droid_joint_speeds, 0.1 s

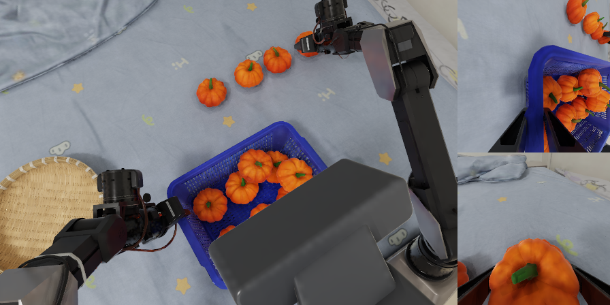R joints -17 140 -112 4 4 4, 581 -508 25, 60 -17 -78, -28 -96 0, 79. L joints -29 112 -73 20 -20 -26, 324 72 90, -3 -54 -84, -3 -84 54, 17. Camera 176 46 747, 31 -20 -93, -54 -84 0

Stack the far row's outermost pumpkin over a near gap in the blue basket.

[-0.02, -0.37, 0.48, -0.07, 0.02, -0.01, 0.60, 0.00, 0.00, 0.00, 0.00, 0.00, 0.00, 1.00]
